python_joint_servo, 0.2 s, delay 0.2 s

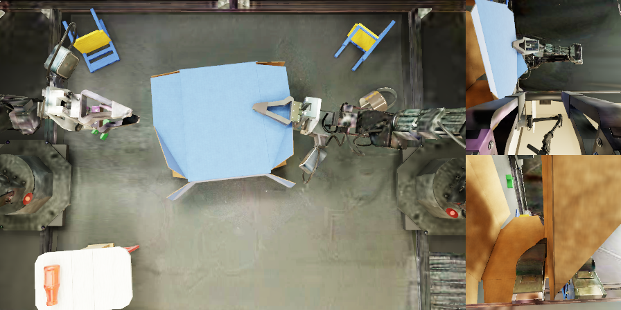R joints -32 16 55 -26 -75 -82, 153 -49 142, 11 99 1, 0 -1 100, 3. L joints 60 -22 70 66 -70 -129, 119 177 235, 2 -100 -1, 0 -1 100, 44. Camera -11 -10 848, 10 1 -99, 1 -100 -1
right.servo_j([-0.563, 0.278, 0.958, -0.458, -1.300, -1.425])
right.gripper.move(0.003)
left.servo_j([1.043, -0.389, 1.220, 1.160, -1.224, -2.244])
left.gripper.move(0.044)

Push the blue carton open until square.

right.servo_j([-0.564, 0.259, 0.957, -0.465, -1.263, -1.411])
right.gripper.move(0.000)
left.gripper.move(0.045)
